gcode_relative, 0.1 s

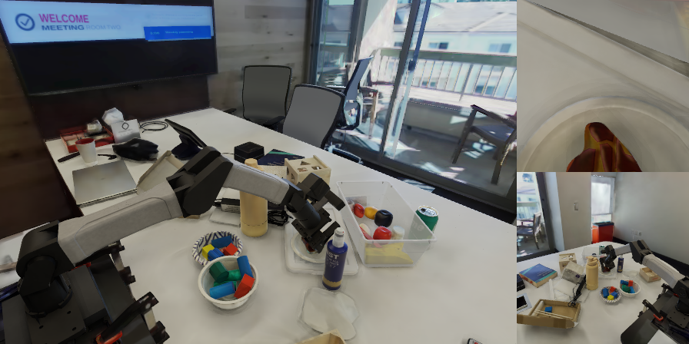R 622 -111 32, 59 -9 -80, -26 -96 -8, 66. Camera 55 -509 633, 58 67 -46, 75 -66 -1

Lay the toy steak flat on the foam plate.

G91 G1 X0.0 Y0.0 Z0.0 A0.0 B0.0 C0.0 S74.0
